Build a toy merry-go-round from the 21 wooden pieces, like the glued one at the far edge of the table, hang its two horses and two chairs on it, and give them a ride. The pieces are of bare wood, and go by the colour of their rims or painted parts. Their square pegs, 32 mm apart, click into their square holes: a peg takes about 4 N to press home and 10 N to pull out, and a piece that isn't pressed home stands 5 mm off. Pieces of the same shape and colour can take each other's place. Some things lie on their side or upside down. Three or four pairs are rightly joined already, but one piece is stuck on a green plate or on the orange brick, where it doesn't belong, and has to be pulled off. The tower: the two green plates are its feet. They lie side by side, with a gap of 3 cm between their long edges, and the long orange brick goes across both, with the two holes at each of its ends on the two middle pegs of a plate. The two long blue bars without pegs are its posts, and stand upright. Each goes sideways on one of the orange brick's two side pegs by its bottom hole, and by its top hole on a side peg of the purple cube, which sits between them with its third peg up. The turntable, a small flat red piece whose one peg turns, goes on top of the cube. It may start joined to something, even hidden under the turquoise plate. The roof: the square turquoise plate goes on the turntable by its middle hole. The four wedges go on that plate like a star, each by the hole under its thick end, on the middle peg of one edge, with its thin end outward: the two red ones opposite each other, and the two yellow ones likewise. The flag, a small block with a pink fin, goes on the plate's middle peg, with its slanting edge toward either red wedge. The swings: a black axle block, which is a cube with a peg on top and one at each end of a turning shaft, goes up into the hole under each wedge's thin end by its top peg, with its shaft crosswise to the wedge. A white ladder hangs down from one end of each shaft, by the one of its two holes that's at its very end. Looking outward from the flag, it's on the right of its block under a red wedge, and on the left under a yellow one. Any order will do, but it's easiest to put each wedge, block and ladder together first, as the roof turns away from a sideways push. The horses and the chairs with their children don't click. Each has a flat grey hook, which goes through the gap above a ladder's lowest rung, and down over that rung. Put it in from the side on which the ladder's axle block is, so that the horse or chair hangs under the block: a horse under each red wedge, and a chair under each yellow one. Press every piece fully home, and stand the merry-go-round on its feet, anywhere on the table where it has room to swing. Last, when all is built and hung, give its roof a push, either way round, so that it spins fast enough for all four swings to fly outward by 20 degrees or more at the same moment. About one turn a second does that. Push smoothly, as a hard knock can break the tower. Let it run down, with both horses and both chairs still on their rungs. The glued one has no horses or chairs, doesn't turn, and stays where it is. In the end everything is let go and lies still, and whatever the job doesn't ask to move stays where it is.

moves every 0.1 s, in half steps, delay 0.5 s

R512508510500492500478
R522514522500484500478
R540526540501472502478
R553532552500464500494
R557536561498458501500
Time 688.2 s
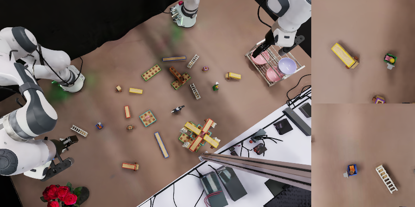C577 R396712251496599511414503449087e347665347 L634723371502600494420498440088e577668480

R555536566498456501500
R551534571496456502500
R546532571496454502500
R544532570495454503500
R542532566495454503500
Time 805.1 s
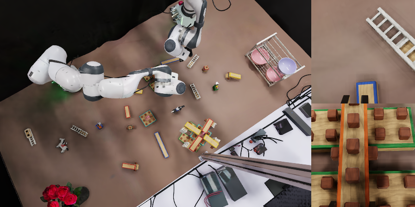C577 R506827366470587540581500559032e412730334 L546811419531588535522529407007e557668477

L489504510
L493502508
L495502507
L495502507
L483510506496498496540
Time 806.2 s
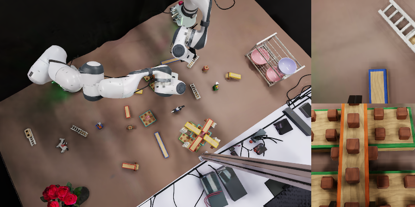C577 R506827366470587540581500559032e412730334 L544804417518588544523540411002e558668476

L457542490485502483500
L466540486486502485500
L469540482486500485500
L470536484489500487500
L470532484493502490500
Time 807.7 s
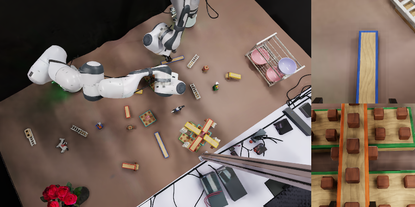C577 R506827366470587540581500559032e412730334 L523815417544588518530504405065e549672471

L499520480
L497518486
L496514491
L496508496
hold
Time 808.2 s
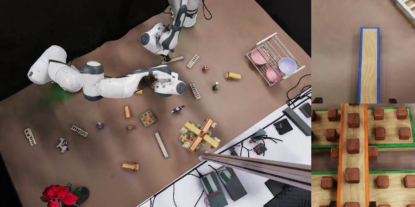C577 R506827366470587540581500559032e412730334 L521816418546587516531501405065e547672471

L500496500
L503492501
L504492503
L504492503
L504492503
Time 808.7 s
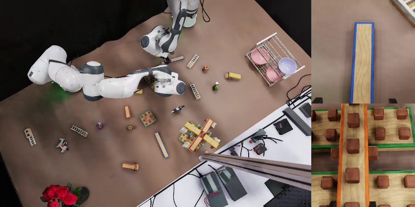C577 R506827366470587540581500559032e412730334 L521819415546587516530501405065e546674468

L504492503
L504492503
L504494503
L504494504
L505496506
L505498506
L504500507
L502500504
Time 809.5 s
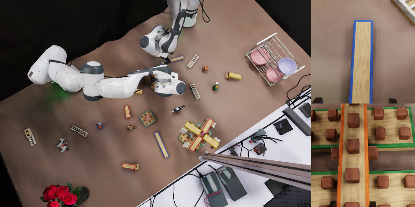C577 R506827366470587540581500559032e412730334 L521819415546587516530501405065e546674467

hold
hold
hold
L511502504
L523506506
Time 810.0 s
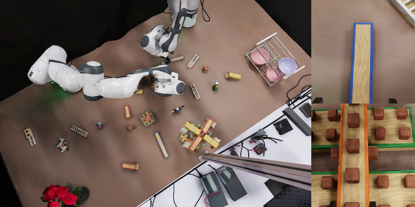C577 R506827366470587540581500559032e412730334 L521818415546587515530501405065e546674468

L547510513
L563514513500502500500
L573520513
L576526513
L572534513
L564538511e503498501
L544532507e497500499
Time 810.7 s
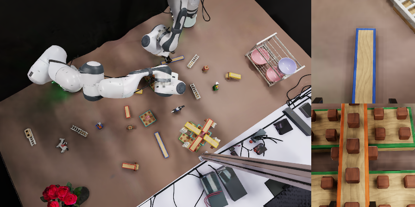C577 R506827366470587540581500559032e412730334 L524819417548586516531501405065e547673469

L530534503501506502500
L516532501501506502500
L511534499501506502500
L506532499
L506536499
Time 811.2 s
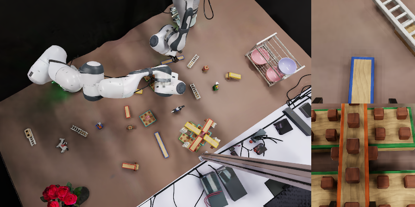C577 R506827366470587540581500559032e412730334 L538824420548586517532501405065e549672470

L505538497
L505538497e480516479
L503536496e479516479
L501536497
L498534501
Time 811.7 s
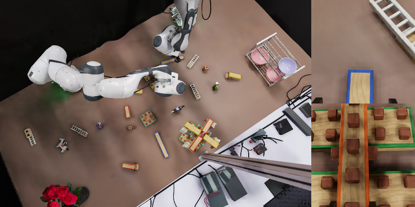C577 R506827366470587540581500559032e412730334 L542827422549586516530501405065e549672470

L498532501
L502530499
L501526497
L500524496e485510487
L497522495e485510487
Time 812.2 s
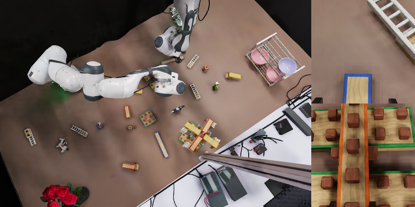C577 R506827366470587540581500559032e412730334 L544829422549586515530500404065e547673469

L496520497
L496518500
L497514499
L499508498
L499502494
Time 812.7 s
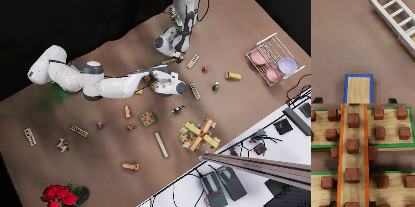C577 R506827366470587540581500559032e412730334 L544831422548586515530500405065e546674468

L497498495
L496496496
L496496497
hold
hold
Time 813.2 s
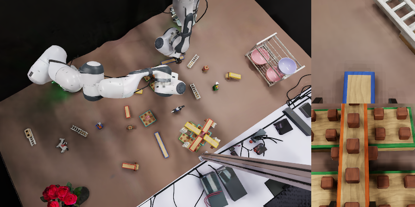C577 R506827366470587540581500559032e412730334 L544834422548586516529501404065e545675466

L502498504
L502498504
L502498504
L504498503
L504498503
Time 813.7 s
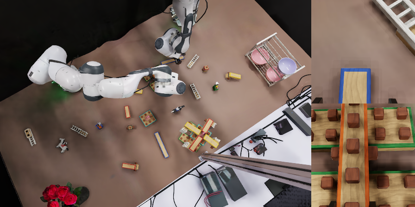C577 R506827366470587540581500559032e412730334 L543834421547587515529501404065e545675466

L504498503
hold
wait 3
L500498500498500501460
L500498500498500501460
L500498500498500501460
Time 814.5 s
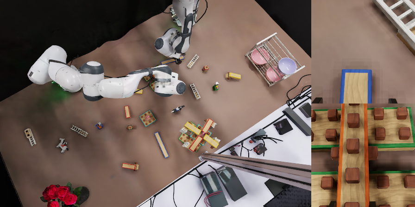C577 R506827366470587540581500559032e412730334 L544834421548586516529501404065e545675466

L500498500498500501460
L500498500498500501469
L500498500498500501469
L500498500498500501469
hold
hold
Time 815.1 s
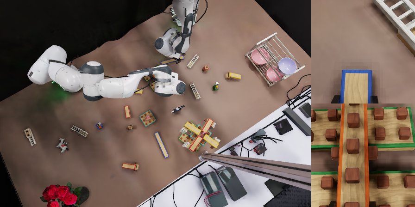C577 R506827366470587540581500559032e412730334 L544834422548586516529501404031e545675466

hold
hold
hold
hold
hold
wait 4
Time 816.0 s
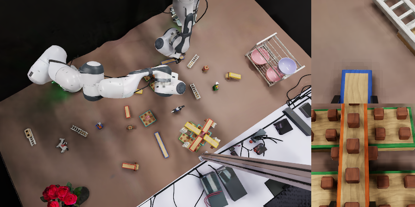C577 R506827366470587540581500559032e412730334 L544833422547587516529501404031e545675466

hold
L500484500
L500466500
L502448499
L503434501499500503490
L505428502499500507490
L507426505499498512490
L514422502497498517490
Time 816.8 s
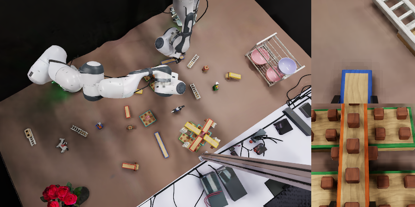C577 R506827366470587540581500559032e412730334 L544833421547587515529501404031e545674468

L523420497496496520490
L531410491495496525490
L533404486492494529490
L534396479489494532490
L536390473486496534490
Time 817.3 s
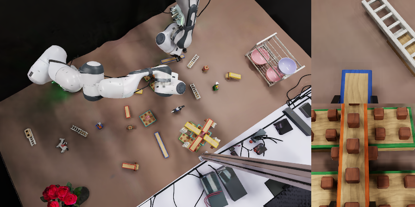C577 R506827366470587540581500559032e412730334 L543823419544589511530498405031e549670476

L535388471484496535490
L535388471485496537490
L535388471485496537490
L535388471485496537490
L536388473486496534490
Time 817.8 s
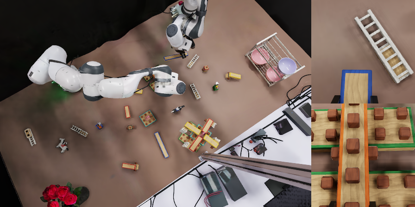C577 R506827366470587540581500559032e412730334 L547809416532594509533497406031e557664492

L536386473486496534490
L536384473487496533490
L536380469487496533490
L538378465487496533490
L537378462487496533490
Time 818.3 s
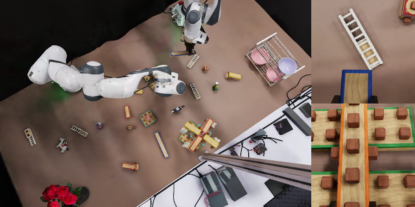C577 R506827366470587540581500559032e412730334 L554787409508600497538494408031e568663514

L514424470496504533490
L490468480503510532490
L461518484509518536490
L440546483513524538490
L436564479513524540490
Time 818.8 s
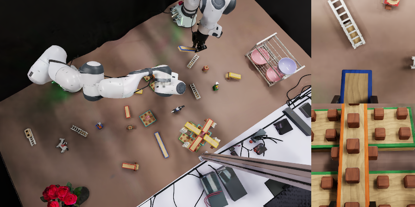C577 R506827366470587540581500559032e412730334 L561768404488598486544492410031e575666527

L438574475512522541490e481474373
L442576469507518541490e468476369
L448574463504514538490
L451574460500508536490
L450572458496504536490
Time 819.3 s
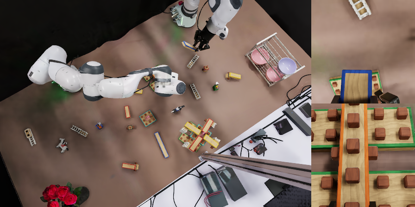C577 R506827366470587540581500559032e412730334 L557765402463592487538502408031e581667526

L448572459492500533490
L449572461491498531490
L448574463489494528490
L449578465486490525490
L449582465484486521490
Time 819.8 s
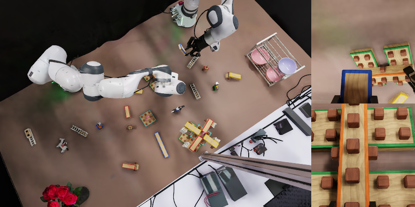C577 R506827366470587540581500559032e412730334 L544779402437577493528515405031e579665508

L448584468484482517490
L449582470484480513490
L449580470483478511490
L450574471483478506490
L453568472484478504490
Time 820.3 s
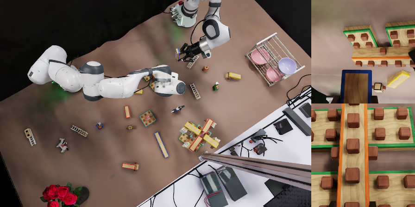C577 R506827366470587540581500559032e412730334 L533790399422562486529515406031e570664492

L468550476488486499490
L470542477490488498490
L476536474490488498490
L479530475488488499490
L477532480489488496490
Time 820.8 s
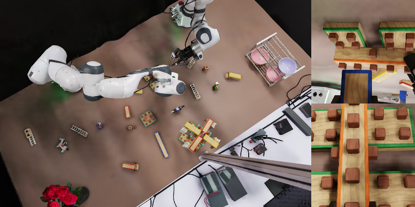C577 R506827366470587540581500559032e412730334 L522804396420551467543510410031e556668477

L479532481491490496490
L482530482491492496490
L485530483493494495490
L489524483493494495490
L489524483493494495490
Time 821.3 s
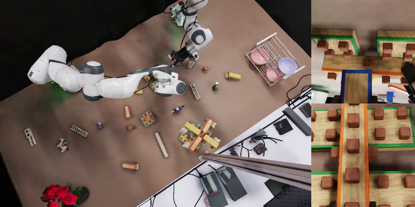C577 R506827366470587540581500559032e412730334 L517811395424550458552507415031e549671472

L488526481492494493490
L489524483492494493490
L492522484495496494490e487514482
L495518485496498496490
L498514483496500496490
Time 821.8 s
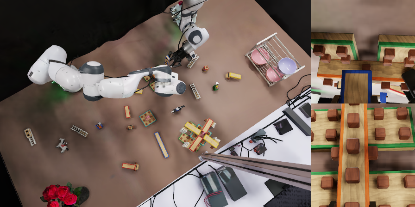C577 R506827366470587540581500559032e412730334 L515814394427549453556505417031e545672471

L504510480494498496490
L504510478494498496490
L504510480494498496490
L501510484
L499508489
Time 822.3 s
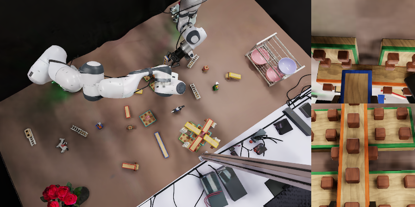C577 R506827366470587540581500559032e412730334 L513815395428550451558504419031e544673470

L497504495
hold
hold
L499496503
L499496503
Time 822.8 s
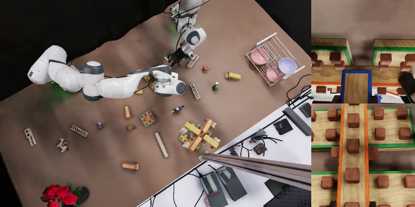C577 R506827366470587540581500559032e412730334 L513816393430550449559501419031e544674469

L499496503
L499496503
L499496503
L499496503
L499496503
L499496503
L499496503
L499496503
L499496503
L499496503
L501496502
L501496502
L500496500
L500496500
L496504497
L493512495
L487522491
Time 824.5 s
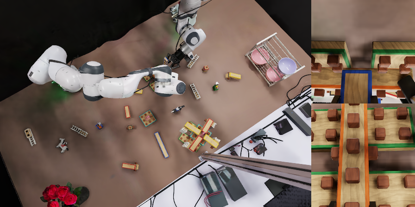C577 R506827366470587540581500559032e412730334 L513817392430550449559501419031e543675468

L483532488502502499490
L479540488
L475546486504506496490
L472546480504506494490
L470542477504504494490
L470538477503504496490
L471534479504504496490
L478532482504502496490
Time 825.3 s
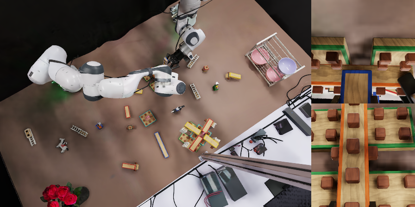C577 R506827366470587540581500559032e412730334 L512817391429548448560501420031e542675467

L479528481505502497490
L479528484505502497490
L481528485505502497490
L482530487507500496490
L483530488507500496490
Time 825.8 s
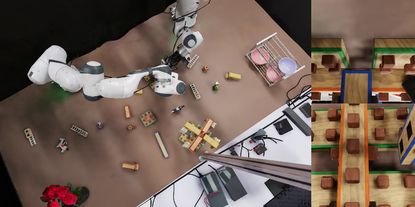C577 R506827366470587540581500559032e412730334 L508819389429548449558500419031e538678465

L486530489507500496490
L487530491507500496490
L489530492509500496490
L490532494509500496490
L492532493509500496490
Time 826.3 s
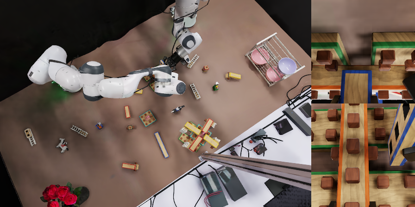C577 R506827366470587540581501559032e412730334 L506819387429547449558499419031e537678465

L492532493509500496490
L492528493507500496490
L495522494
L498514496
L502504499
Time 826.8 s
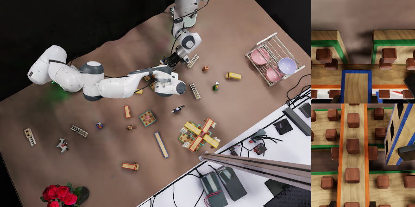C577 R506827366470587540581500559032e412730334 L505819386429547448558499419031e537679465

L503496501
L502492504
L501490502
L501490502
L501490502
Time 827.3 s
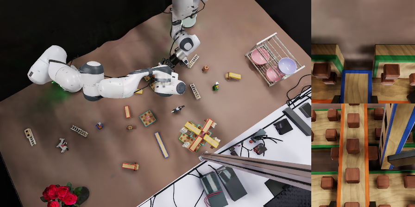C577 R506827366470587540581501559032e412730334 L504824385429551450558501418031e534681463

L501490502
L501490502
L501490502
L502492504
L502494504
L502496504
L502498504
L504500503
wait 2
